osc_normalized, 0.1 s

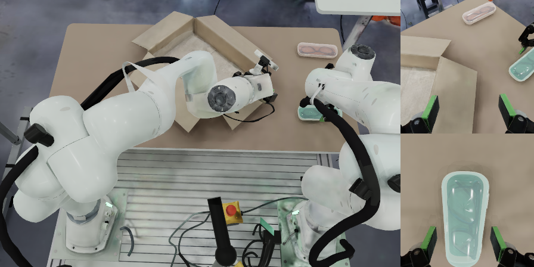R 371 -431 32, 0 0 -100, -100 -3 0, 80. L 377 -179 179, 61 -42 -67, -57 -82 -1, 87. Camera -266 0 1111, 44 2 -90, 4 -100 0

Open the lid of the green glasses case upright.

[-0.001, 0.001, -0.004, 0.004, 0.003, -0.011, -0.03, -0.001, 0.002, 0.000, 0.000, 0.000, 0.000, -1.00]
